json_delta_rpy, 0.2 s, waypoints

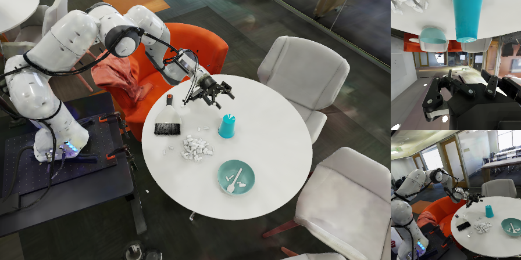R 717 -82 212, 34 -93 -17, 94 34 0, 88. Camera 296 -700 1062, 22 52 -83, 93 -36 2

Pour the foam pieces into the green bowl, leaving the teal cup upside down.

{"done": true}
